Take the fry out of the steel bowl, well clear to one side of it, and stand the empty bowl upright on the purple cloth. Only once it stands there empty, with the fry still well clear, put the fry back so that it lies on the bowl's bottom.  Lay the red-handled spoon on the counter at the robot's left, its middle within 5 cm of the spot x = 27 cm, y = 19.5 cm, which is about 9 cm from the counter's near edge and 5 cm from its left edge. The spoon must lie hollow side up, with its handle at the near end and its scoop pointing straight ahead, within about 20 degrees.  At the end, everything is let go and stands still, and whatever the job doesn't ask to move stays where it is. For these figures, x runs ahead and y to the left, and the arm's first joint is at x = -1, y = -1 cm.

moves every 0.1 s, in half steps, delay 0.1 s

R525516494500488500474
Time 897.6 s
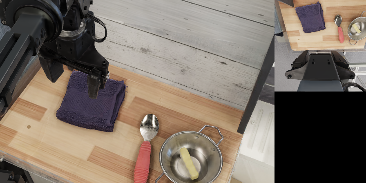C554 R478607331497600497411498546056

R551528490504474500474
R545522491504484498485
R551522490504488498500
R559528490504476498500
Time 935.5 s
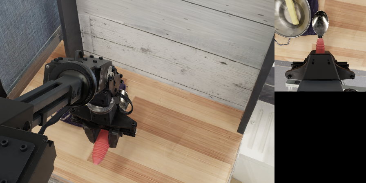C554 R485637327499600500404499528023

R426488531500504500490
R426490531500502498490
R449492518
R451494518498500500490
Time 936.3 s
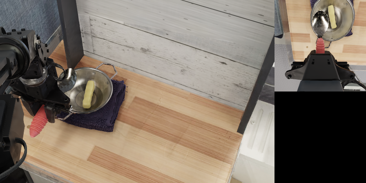C554 R461635338499600502407499538023

R442520520500502498490
R455532515498500498490
R473522510
R487520509502500498490
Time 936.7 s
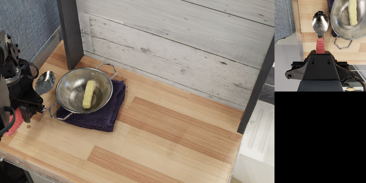C554 R451640340500600499409500541023

R493522508
R496522506
R496518504
R496514502500500498490
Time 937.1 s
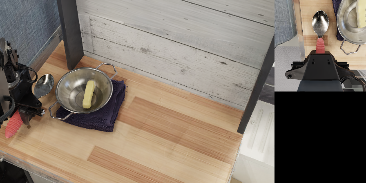C554 R450644342500600501409499541023

R498512502
R498512500
R498512500
R498512500
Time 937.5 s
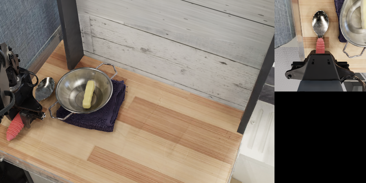C554 R450647342500600501409499542023

R498508500
R498502498500498498514
R498498500500498500508
R498498500500498500506
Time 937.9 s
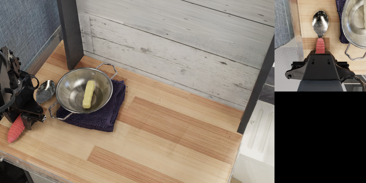C554 R449649342500600501409499542028

hold
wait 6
R500470500
R500442500
R500418502
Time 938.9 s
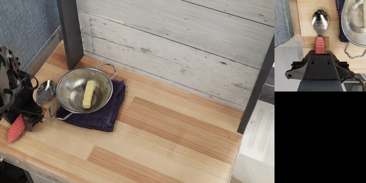C554 R449647341500600499409500542031

R499406508
R499438508
R500474506
R500494504
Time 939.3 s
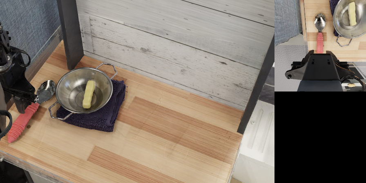C554 R449634342500600500409500542031

R500496502
R500496502
R500496502
hold
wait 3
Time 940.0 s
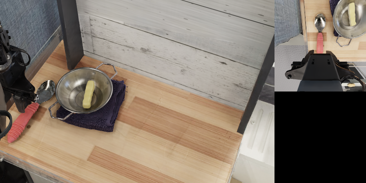C554 R449634342500600500409500542031

hold
hold
hold
hold
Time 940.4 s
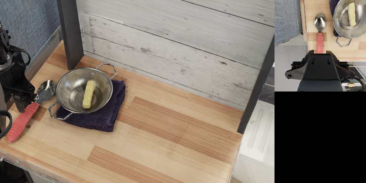C554 R449634342500600500409500542031

hold
hold
hold
hold
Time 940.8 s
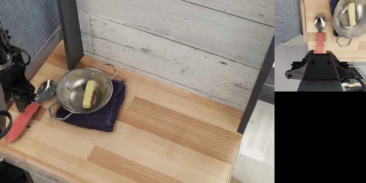C554 R449634342500600500409500542031

hold
hold
hold
hold
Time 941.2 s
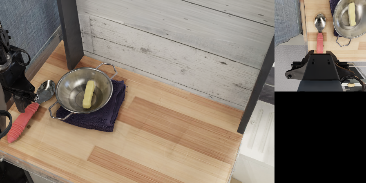C554 R449634342500600500409500542031

done
